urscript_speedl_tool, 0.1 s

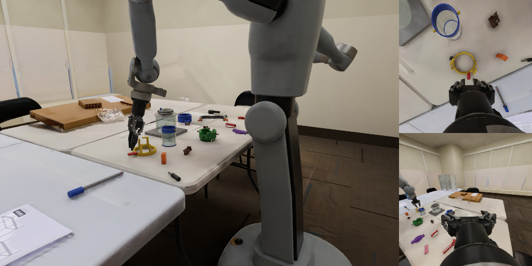R 320 55 1621, -96 28 2, 3 3 100, 102. L -259 331 919, -23 97 -12, 48 0 -88, 31. Camera 371, 0 29 96, 100 0 0

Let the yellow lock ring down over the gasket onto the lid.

speedl(in_tool([0.000, 0.000, 0.000, 0.00, 0.00, 0.00]), a=5) # right
rq_move(0) # right
speedl(in_tool([0.002, 0.006, 0.026, 0.00, 0.00, 0.00]), a=5) # left
rq_move(179) # left
